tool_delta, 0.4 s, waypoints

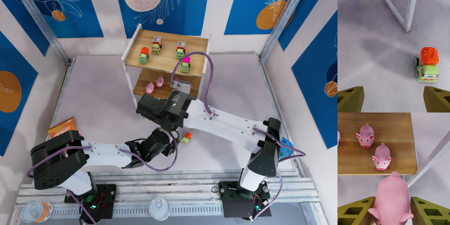R 40 596 380, 23 64 73, 96 -5 -26, 32. L -1 782 331, 49 59 64, 80 0 -60, 57. Camera 850, -1 87 50, 100 1 0

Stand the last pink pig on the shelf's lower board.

R487443516505501501495 L508529514497504502501
